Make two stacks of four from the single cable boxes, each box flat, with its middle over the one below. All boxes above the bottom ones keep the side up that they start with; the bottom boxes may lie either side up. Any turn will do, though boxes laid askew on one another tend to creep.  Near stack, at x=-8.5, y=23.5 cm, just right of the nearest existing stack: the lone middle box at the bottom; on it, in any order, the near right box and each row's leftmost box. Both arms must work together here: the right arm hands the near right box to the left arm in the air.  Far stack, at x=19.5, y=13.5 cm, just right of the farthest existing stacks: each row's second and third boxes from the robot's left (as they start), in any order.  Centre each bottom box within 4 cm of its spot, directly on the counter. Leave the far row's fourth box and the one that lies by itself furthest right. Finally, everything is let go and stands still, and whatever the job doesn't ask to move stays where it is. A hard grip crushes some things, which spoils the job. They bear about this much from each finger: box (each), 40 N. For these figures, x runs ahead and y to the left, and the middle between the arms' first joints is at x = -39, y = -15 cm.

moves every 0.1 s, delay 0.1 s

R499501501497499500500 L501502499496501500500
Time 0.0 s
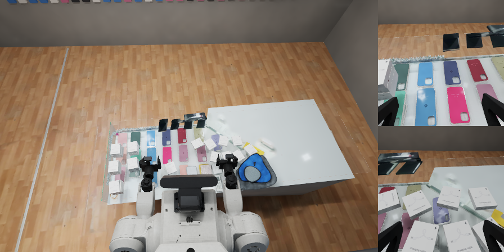C561 R562809366499537593600499502089e560799208 L438810363498537593600500502089e446799205

R500503502493499499500 L501505499492502501500
R499503505488497499500 L503506499487504501500
R497501509486496499500 L505505499483506501500
R497498511486495499500 L504503500482506502500
R497499511486495499500 L504503501483506502500
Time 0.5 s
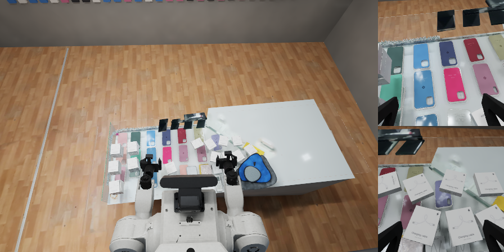C561 R561814367495555583600499507089e564801214 L440814361503557582600501496089e442800209

R499502508485495499500 L504499505491504501500
R500498507492497499500 L502502501490503501500e375480534
R501503505487496497500e627472541 L501507497484504502500e336461555
R502509504481494496500e643458560 L502514492478509504500e320447570
R500511506476493496500e650445580 L501518490474513507500e316435587
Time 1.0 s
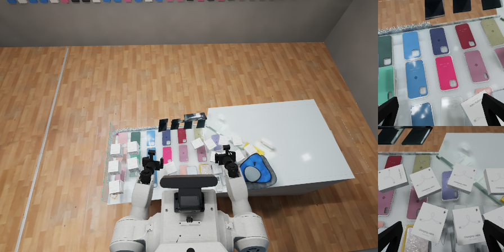C561 R558813370490566575599501512089e581801226 L445813362509566574599499489089e426801218

R500514513478491496500e639443585 L504524486474519509500e316421596
R501519517480490495500e628441587 L504532482473525512500e322411600
R502527521483489494500e616439585 L502538478473530515500e329402603
R504531525486488494500e603439583 L500543475474535517500e339396607
R506533530490488494500e590440580 L497546474475538519500e350391609
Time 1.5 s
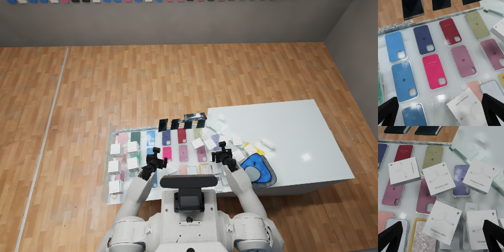C561 R550816374481573565597505523089e607793243 L455813364521571567596497473089e399794231

R508534534493488494500e576444576 L493550472475541521500e363389610
R510533537496489494500e561449570 L489552472477542522500e377388610
R510530539499490495500e546457563 L484553472478544523500e391390607
R508527540501490497500e532466555 L479553473479545523500e407394604
R505525539502490498500e520474548 L475553475480545523500e421400600
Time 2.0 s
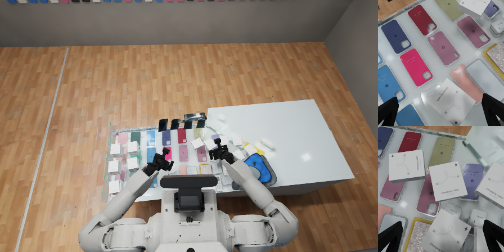C561 R547827383474577559593503536089e622782262 L466819360533579552584501446089e379783249

R502522539503491498500e510482542 L474554476481546523500e434405597
R499518537504491498500e502489536 L474554477482547522500e446411595
R497514533505493499500e498494529 L472554480483547522500e455416592
R497509525504495500500 L471552482484546522500e463422588
R496504518503496500500 L469549484485544521500e470427583
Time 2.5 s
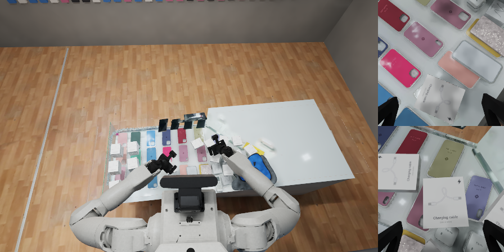C561 R546836395468575557588501548089e625777276 L472825357539584537568501427089e370774264

R496505511 L468547487487539519500e476435575
R494508506 L467544491488533518500e481443566
R495508503 L467541494490528516500e485450558
R495506503 L469536498492523514500e489457551
R496505504 L472531502493518512500e492464543
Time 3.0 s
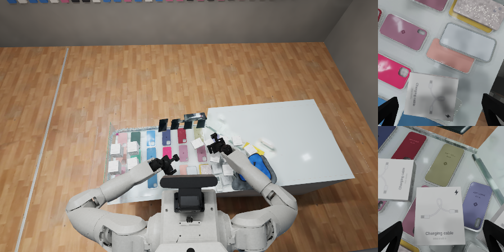C561 R545840399466575558586500551089e623777280 L472834353539590522548500413089e366765277

R496506504 L477526505495514510500e496471536
R496505504 L482520508497510508500e498478529
R497502503 L487511510499506505500e500485520
R498499502 L493502512501503502500e500492511
R498499501 L498496511
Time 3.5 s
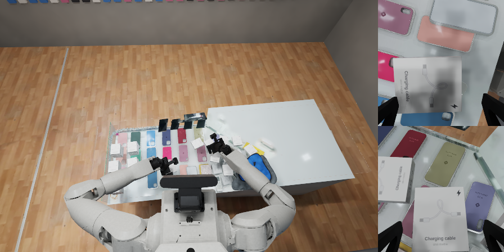C561 R544843400466575557586500550089e622778281 L466843352532594511535499406089e365757286

R498499501 L500498505
R498499501 L500499503
R498499501 L500499502
R498499501
hold
hold
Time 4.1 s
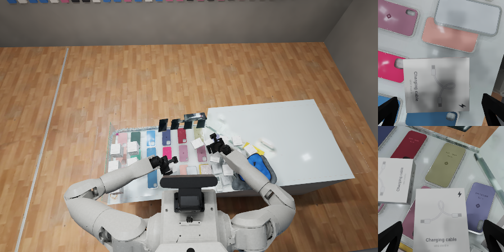C561 R544842400466574558586500551089e621779281 L466842353532594511535499406089e365757287

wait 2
R498503502 L502503502
R497506504 L503507504
R496508505 L503510504
R496508504 L506509503500500499500
R497507504 L506509500e504499508
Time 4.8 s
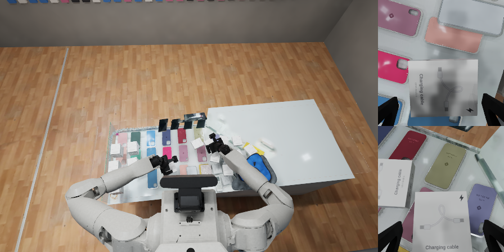C561 R542845401466574558586500551089e620780282 L466844355532594512535500406089e366757288

R498507503 L504509500e503497508
R498506503 L503505502
R499506503 L504502507
R499506503 L504504505
R499506503 L504506501
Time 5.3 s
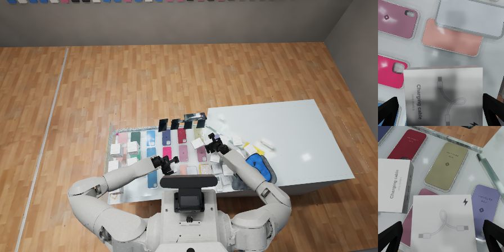C561 R541848403466574558586500551089e617781283 L468848355533594511535499406089e367758291

R500504501 L502505500
L501502499e500496505
Le499496504
hold
L500497505
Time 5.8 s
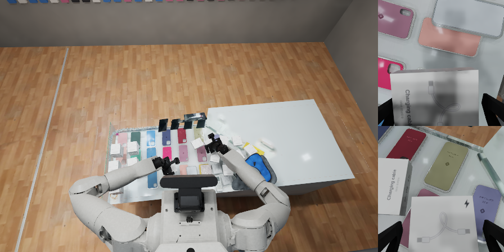C561 R541849403466574558586500551089e617781284 L469850354533594510535498406089e368758292

hold
hold
hold
R500500500500499501495 L500501500500500500495
R500500500500499500495 L500501500500500500495
R501500500500500500492 L500500500500500500492
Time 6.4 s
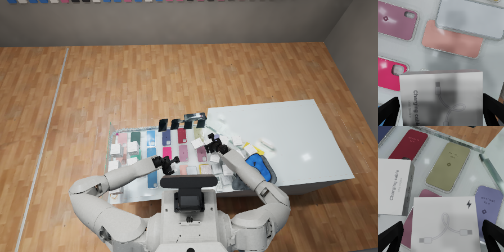C561 R540849403465574557586501552084e617781284 L469849355533594511535499406084e368757292

R500500500500500500492 L500500500500500500492
R500501499500500500492 L500500500500500500492e499493506
R500500500500500500492 L500500500500500500492e499492507
R500500500500500500492 L500498502500500500492
R500500500500500500492 L500499501500500500492
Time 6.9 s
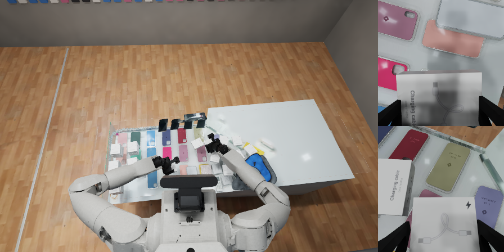C561 R540849403465574557586501551070e617781284 L469849356533594512535500406074e368756294

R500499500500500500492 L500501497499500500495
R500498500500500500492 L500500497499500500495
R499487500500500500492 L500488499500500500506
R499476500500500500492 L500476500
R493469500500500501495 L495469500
